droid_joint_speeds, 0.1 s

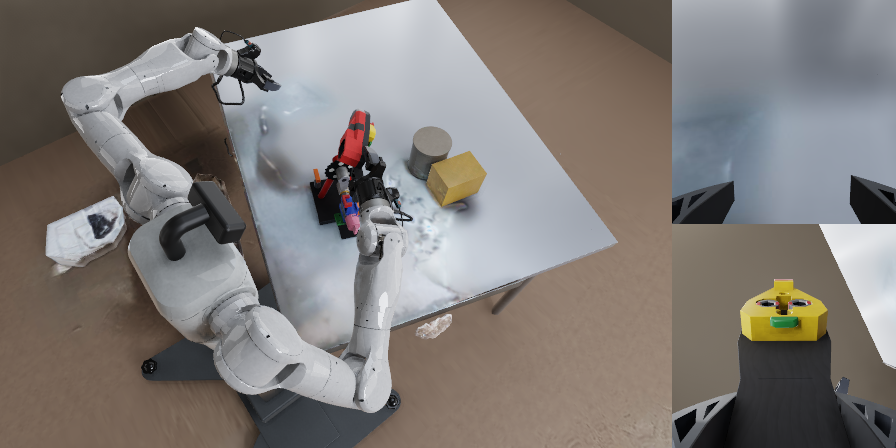R joints -60 -61 54 -109 162 4 -30, 465 94 317, 46 89 -3, -39 17 -91, 48. L joints -138 -11 143 -90 -91 38 -15, 468 532 250, 72 -8 -69, -5 -100 6, 69. Camera -6 -449 1199, 30 41 -86, 81 -59 0

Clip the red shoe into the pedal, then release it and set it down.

[-0.05, -0.05, 0.07, 0.03, -0.02, 0.08, 0.00, 0.95, 0.00, 0.00, 0.00, 0.00, 0.00, 0.00, 0.00, 0.22]
